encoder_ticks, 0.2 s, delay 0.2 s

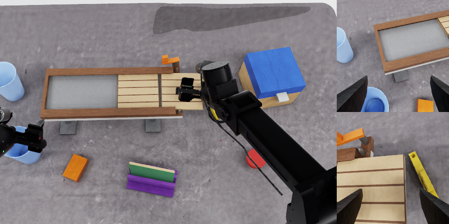R joints 22 97 72 -22 3 26, 437 -155 130, 64 18 -74, -2 -97 -25, 68. L joints -2 61 59 -40 9 9, 311 262 233, 73 -22 -64, -28 -96 0, 72. Camera -13 -14 928, 43 -6 -90, -6 -100 4
2298,3150,2870,1794,2083,2345,68,2021,2736,2719,1597,2150,2146,72

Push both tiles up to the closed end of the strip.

2311,3174,2867,1823,2092,2354,70,2021,2736,2719,1597,2150,2146,72
